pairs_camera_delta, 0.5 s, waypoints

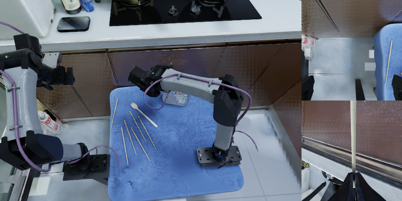R 88 -151 764, 47 -60 65, -88 -26 39, 2. L -367 -82 697, -3 9 100, 100 -7 3, 90. Camera 840, -1 -53 -85

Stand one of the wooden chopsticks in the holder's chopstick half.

R: position x=+3 y=+39 z=+46 rotation rx=+3.7 ry=-2.4 rz=+1.7 grip=-2 | L: position x=+0 y=+0 z=+0
